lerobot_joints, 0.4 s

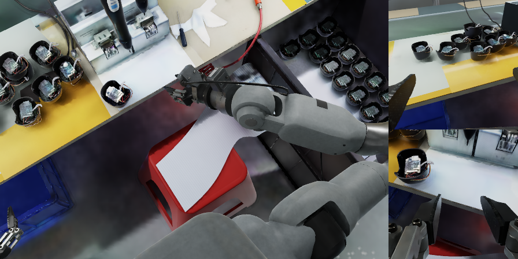R joints -61 21 22 132 88 -42 31, 487 -211 129, 74 26 -62, 33 -94 0, 47. L joints 99 -63 -72 -133 -40 31 27, 419 337 175, 93 -26 -28, -26 -96 1, 100. Camera 73 -15 1089, 26 -17 -95, -55 -84 0
{"right_j1.pos": -61.0, "right_j2.pos": 20.8, "right_j3.pos": 22.3, "right_j4.pos": 132.0, "right_j5.pos": 88.0, "right_j6.pos": -41.6, "right_j7.pos": 30.8, "right_grip.pos": 47, "left_j1.pos": 98.8, "left_j2.pos": -62.9, "left_j3.pos": -72.0, "left_j4.pos": -132.9, "left_j5.pos": -39.9, "left_j6.pos": 31.5, "left_j7.pos": 26.6, "left_grip.pos": 100}

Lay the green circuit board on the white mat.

{"right_j1.pos": -3.4, "right_j2.pos": 24.2, "right_j3.pos": -32.9, "right_j4.pos": 122.7, "right_j5.pos": 109.1, "right_j6.pos": -41.8, "right_j7.pos": 45.7, "right_grip.pos": 46, "left_j1.pos": 98.8, "left_j2.pos": -62.9, "left_j3.pos": -72.0, "left_j4.pos": -132.9, "left_j5.pos": -39.9, "left_j6.pos": 31.5, "left_j7.pos": 26.6, "left_grip.pos": 100}
